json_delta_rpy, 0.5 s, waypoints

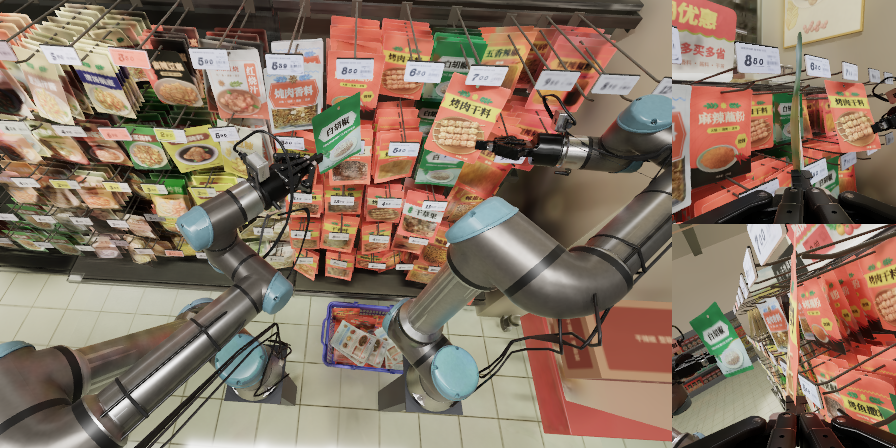R 479 -296 1372, 22 96 -17, 85 -28 -45, 1. L 387 98 1391, 72 -69 -9, -69 -72 0, 1. Camera -129 43 1941, 53 1 -85, 5 -100 2

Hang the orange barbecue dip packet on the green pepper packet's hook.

{"right": {"position": {"x": 11.4, "y": 1.3, "z": 0.1}, "rotation": {"roll": 0.0, "pitch": 0.1, "yaw": 0.0}, "grip": 0.00}, "left": {"position": {"x": -0.1, "y": 0.2, "z": 0.0}, "rotation": {"roll": 0.1, "pitch": 0.0, "yaw": -0.1}, "grip": 0.00}}
